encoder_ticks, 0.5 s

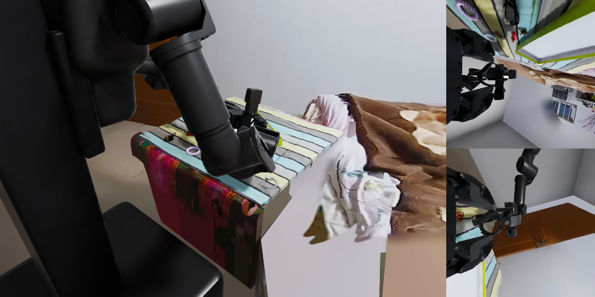R joints -10 -27 32 -83 -39 -8 52, 414 17 159, 26 96 7, 94 -23 -26, 59. L joints -43 30 -47 -51 118 76 -16, 413 9 158, -1 -99 -14, 23 -14 96, 60. Camera -368 -674 622, 65 54 -54, 64 -77 0
1935,1745,2417,1103,1602,1962,2642,59,1560,2388,1512,1464,3395,2916,1862,60

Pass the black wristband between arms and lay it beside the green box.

1935,1745,2418,1103,1602,1962,2643,19,1560,2388,1512,1464,3392,2916,1857,19
